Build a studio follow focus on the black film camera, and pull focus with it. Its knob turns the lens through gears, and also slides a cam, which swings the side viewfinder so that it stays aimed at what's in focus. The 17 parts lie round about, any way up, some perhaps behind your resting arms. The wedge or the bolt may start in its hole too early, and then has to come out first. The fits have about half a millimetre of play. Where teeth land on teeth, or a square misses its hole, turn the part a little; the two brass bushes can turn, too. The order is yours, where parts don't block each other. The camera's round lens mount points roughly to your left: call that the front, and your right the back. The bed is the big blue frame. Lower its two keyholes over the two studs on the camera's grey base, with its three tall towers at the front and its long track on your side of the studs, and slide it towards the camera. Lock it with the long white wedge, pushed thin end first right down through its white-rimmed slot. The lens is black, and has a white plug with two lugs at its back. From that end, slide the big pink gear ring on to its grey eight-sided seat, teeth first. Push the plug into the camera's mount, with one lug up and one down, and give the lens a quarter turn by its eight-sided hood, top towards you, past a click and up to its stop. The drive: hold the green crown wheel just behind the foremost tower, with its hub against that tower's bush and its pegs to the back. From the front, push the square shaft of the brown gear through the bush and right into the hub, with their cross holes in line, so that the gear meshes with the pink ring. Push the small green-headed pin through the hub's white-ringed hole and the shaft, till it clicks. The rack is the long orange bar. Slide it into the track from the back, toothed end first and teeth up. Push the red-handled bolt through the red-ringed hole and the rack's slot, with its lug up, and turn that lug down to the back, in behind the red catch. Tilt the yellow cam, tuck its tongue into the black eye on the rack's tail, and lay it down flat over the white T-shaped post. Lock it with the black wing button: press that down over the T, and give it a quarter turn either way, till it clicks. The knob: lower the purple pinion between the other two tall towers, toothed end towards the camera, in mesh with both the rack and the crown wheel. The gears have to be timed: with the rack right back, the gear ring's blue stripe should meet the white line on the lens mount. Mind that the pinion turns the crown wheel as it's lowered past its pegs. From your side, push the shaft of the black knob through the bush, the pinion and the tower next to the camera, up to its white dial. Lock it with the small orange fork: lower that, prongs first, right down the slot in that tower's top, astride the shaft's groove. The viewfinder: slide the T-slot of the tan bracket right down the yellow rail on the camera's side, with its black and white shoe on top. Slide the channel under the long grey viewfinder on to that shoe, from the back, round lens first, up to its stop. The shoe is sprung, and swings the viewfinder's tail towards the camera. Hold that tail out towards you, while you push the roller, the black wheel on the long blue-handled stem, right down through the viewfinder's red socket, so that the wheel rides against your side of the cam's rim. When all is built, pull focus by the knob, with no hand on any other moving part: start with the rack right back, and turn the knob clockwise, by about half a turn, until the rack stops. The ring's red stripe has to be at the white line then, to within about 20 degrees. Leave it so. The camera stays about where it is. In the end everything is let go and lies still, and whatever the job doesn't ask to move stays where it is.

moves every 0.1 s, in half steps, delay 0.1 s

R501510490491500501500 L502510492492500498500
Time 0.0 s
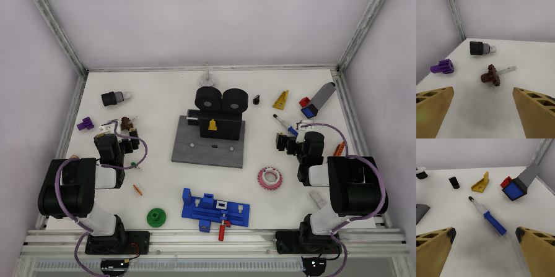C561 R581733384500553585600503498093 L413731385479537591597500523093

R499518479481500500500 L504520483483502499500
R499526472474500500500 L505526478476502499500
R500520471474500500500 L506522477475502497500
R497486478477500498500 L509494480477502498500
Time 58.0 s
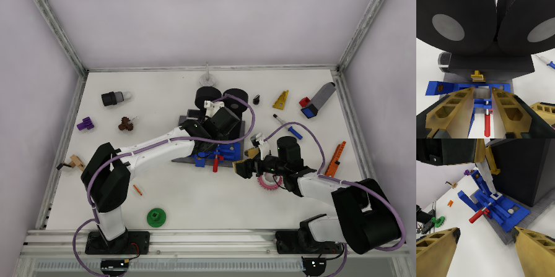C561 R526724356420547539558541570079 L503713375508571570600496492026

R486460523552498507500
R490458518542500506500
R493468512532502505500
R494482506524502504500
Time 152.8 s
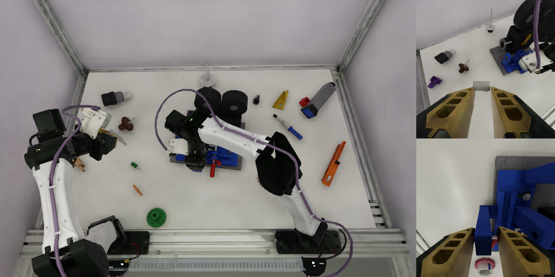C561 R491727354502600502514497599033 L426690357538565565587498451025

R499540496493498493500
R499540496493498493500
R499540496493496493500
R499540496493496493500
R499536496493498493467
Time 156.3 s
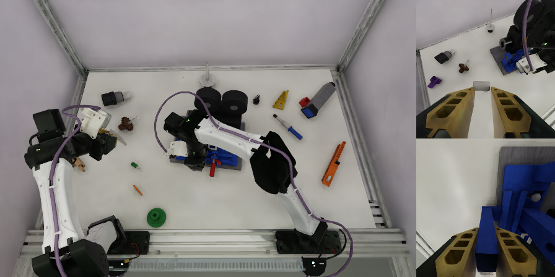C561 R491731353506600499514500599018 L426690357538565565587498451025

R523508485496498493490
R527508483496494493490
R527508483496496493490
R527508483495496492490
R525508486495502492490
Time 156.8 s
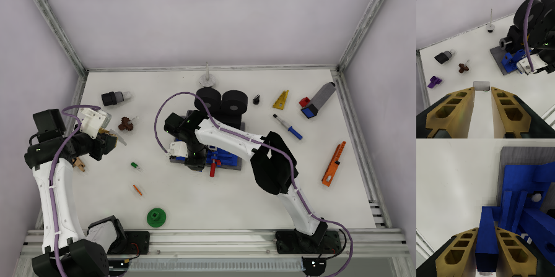C561 R491731353506600499513500599018 L426690357538565565587498451025

R520508487495506492490
R517506489496506493490
R510506493498504497490
R507504496499504498490
R501504497500504500490
R501504497
R503504498
R503504498
R503504498
R503504498
R503504498
R503504498
R503504498
R502504496
R503504498
R503504498
R503504498
R503504498
R503504498
R503504498
R508504495498504497490
R513504491497504495490
R520504490496502493490
R521504489495502492490
R522504490495504492490
R524504489495504492490
R521504491495508492490
R516504492495514492490
R516504492495514492490
R516504492495512492490
R521504489495508492490
R525504486495504492490
R528506484495502492490
R531506482493498493490
R531506482493498493490
R531506482493500493490
R528504484493506493490
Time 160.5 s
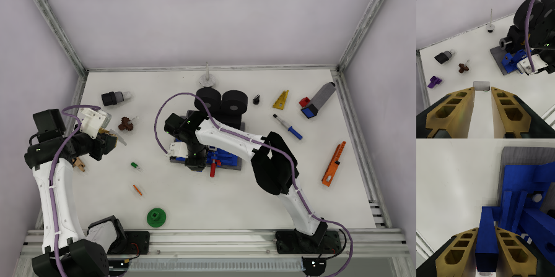C561 R491731353506600500512500599018 L426690357538565565587498451025

R525504486492510491490
R523504488493510493490
R520504490494508494490
R520504490494508494490
R520504490494508494490
R520504490494508494490
R520504490494508494490
R520504490494508494490
R520504490494508494490
R520504490494508494490
R520504490494508494490
R520504490494508494490
R520504490494508494490
R518504488494508494490
R520504490494508494490
R520504490494508494490
R520504490494508494490
R520504490494508494490
R523502488493512493490
R526502488492516491490
R526502488495518492490
R525504486496522491490
R526502488495522492490
R526502488492524491490
R526502488495524492490
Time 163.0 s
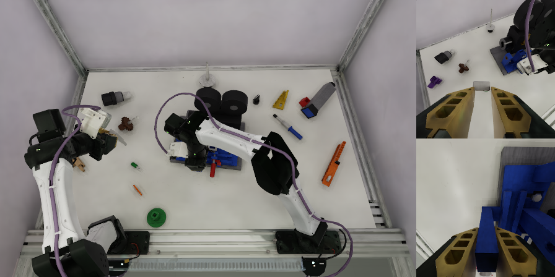C561 R491731353505600500513499599018 L426690357538565565587498451025

R526504485495522492490
R526504485495520492490
R526502485493516493490
R526502485492516491490
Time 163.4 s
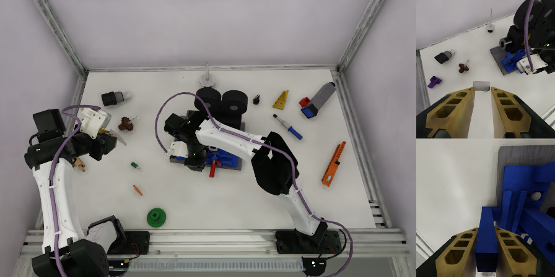C561 R491731353505600500517499599018 L426690357538565565587498451025

R526502485492516491490
R526502485492514491490
R526502485492514491490
R526502485492514491490
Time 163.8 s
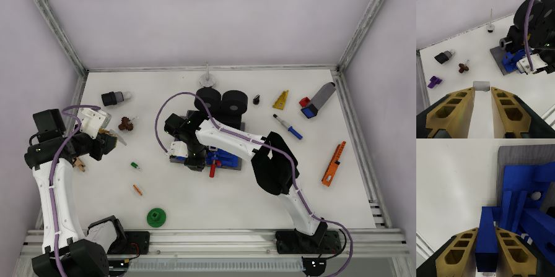C561 R491731353505600500517499598018 L426690357538565565587498451025

R526502485493514493490
R526502485493512493490
R526502485493512493490
R526502485492512491490
R526502485492512491490
R526502485492512491490
R526502485493512493490
R526502485492512491490
R526502485492512491490
R526502485492512491490
R522502493496508493490
R514502500499506496490
R510500508502504499490
R505500516504502499490
R505500516
R502498518506500501490
R501498521506500501490
R501498523506500501490
R500498526506500501490
R500498529506498501490
R502498532506496501490
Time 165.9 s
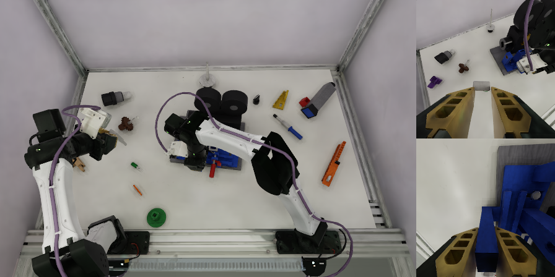C561 R491731353505600500518499598018 L426690357538565565587498451025

R503498534506496501490
R504498536507496503490
R502498537508498502490
R503498538508500502490
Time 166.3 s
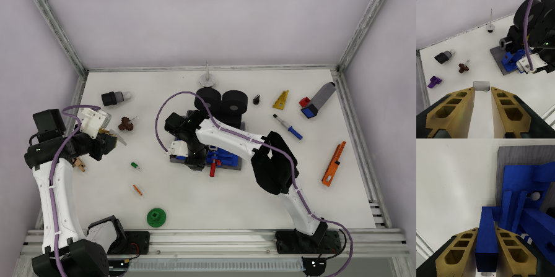C561 R491731353505600500516500599018 L426690357538565565587498451025

R503498538508500502490
R502498537508500502490
R502498537508500502490
R502498537508500502490
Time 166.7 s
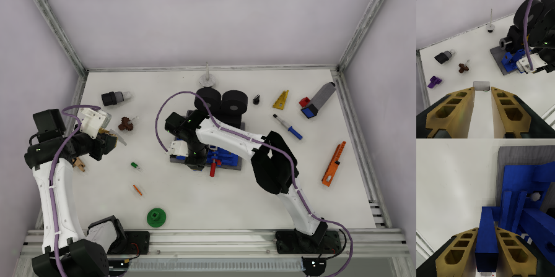C561 R491731354505600499515500599018 L426690357538565565587498451025

R504498536508502502490
R504498536508502502490
R504498536508502502490
R505498533510502501490
R504498531510502501490
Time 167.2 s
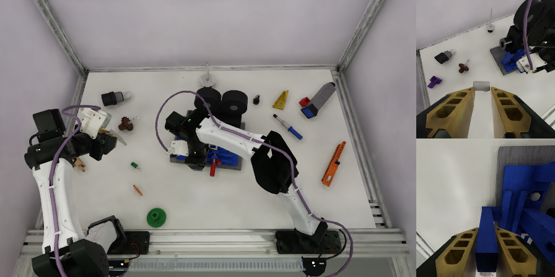C561 R491731354505600498515501599018 L426690357538565565587498451025

R504498531510502501490
R505498533510502501490
R504498531510502501490
R504498531510502501490
R505498533510502501490
R505498533510502501490
R505498533510502501490
R504498531510502501490
R509500518505506497490
R516502506501510494490
R518502505501510494490
R518502505501512494490
R520502506501514494490
R519502507501516494490
R520502509501518494490
R519502511504518495490
R519502514504518495490
R518500520505516497490
R515500523507514496490
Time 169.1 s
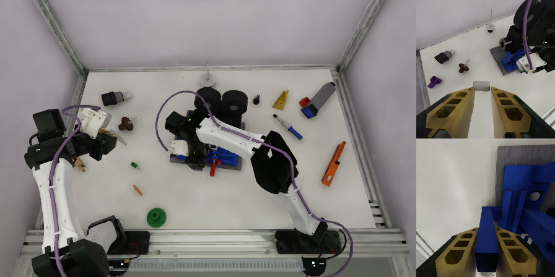C561 R491731354505600499516501599018 L426690357538565565587498451025

R513500527508514497490
R512498533509512499490
R511498536509510499490
R510498537509506499490
R509496539510502501490
R506496542510500501490
R506498542510500501490
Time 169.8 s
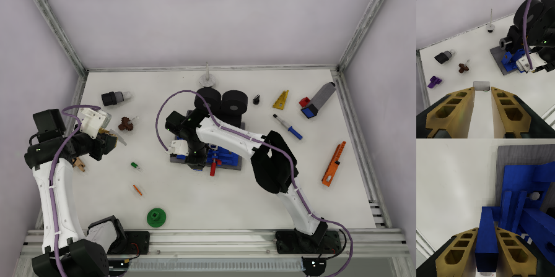C561 R492731354505600498516501599018 L426690357538565565587498451025

R505498540511502502490
R503498541513502501490
R503500541513502501490
R503500541513502501490
R503500541513502501490
R505500540513502501490
R503500541513502501490
R503500541513502501490
R503500541513502501490
R503500541513502501490
R503500541513502501490
R503500541513502501490
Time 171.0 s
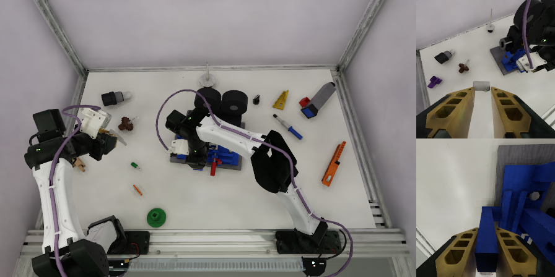C561 R492731354505600497515502599018 L426690357538565565587498451025

R503498538513502501490
R501496523510502501490
R500496522510502501490
R501496523510502501490
R501496523510502501490
R500496522510502501490
R500498522510502501490
R501496523510502501490
R501496523510502501490
R500496522510502501490
R500496522510502501490
R496496505504500499490
R494496487497498499490
R494496487498500501514
R495496489498500501514
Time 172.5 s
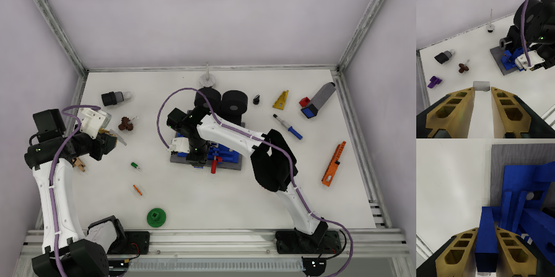C561 R492731356505600498515501599018 L426690357538565565587498451025

R493496490498500501512
R493484485
R492474484
R489470483499498506500
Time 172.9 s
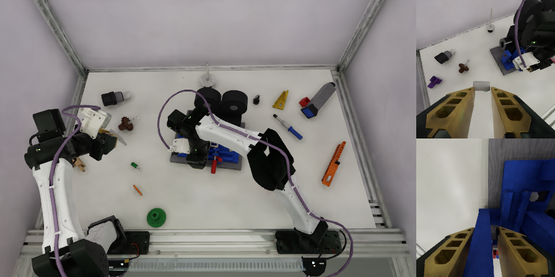C561 R493734357507600498516501599030 L426690357538565565587498451025

R501462476496498501500
R515452471494500494500
R516438473494500494500 L505498504492494495490
R509428477494500499500 L510496508486486490490
R505422482 L514494510479480485490
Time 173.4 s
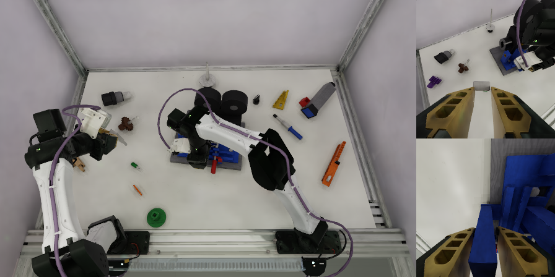C561 R494732357509599496516502599030 L427690357539566565587496452025

R504422481 L508490512476472485490
R505420492499504510500 L525476520473472484490
R505420504501506516500 L545470525470474484490
R503420512503510522500 L557466530472478482490
